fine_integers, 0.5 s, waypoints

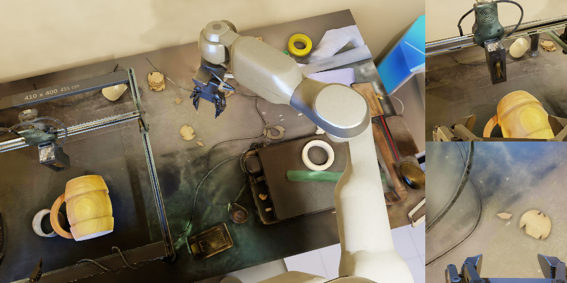R 593 -88 135, -17 15 -97, 69 72 -1, 68. L 301 451 322, 76 -30 -58, -38 -92 -3, 89. Camera 173 29 1163, 29 -10 -95, -31 -95 0
59273,-8807,13481,-10931,-27083,-1096,6809,30137,45101,32214,26062,-5345,13540,8940

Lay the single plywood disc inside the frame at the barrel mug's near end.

60657,-15313,19843,-10751,-25647,-2036,6893,30137,45101,32214,26062,-5345,13540,8940
